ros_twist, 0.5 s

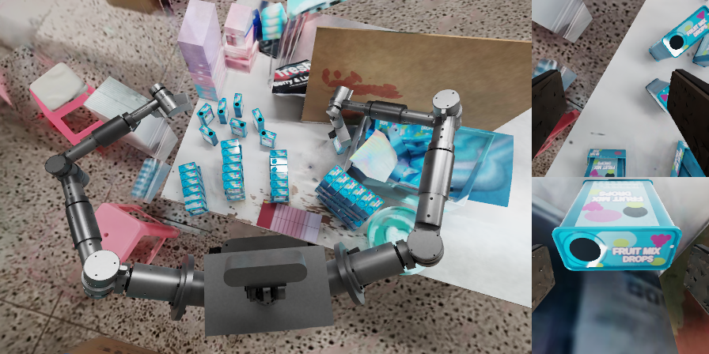R 532 -390 122, 8 -36 -93, 98 20 0, 78. L 645 316 232, 26 6 -96, 19 -98 -1, 61. Camera -4 -3 1340, 29 -2 -96, -8 -100 0

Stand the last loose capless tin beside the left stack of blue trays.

right_twist: {linear: {x: 0.000, y: -0.003, z: -0.008}, angular: {x: 0.00, y: 0.00, z: 0.00}}
right_gripper: {position: 0.078}
left_twist: {linear: {x: 0.000, y: 0.000, z: 0.000}, angular: {x: 0.00, y: 0.00, z: 0.00}}
left_gripper: {position: 0.060}
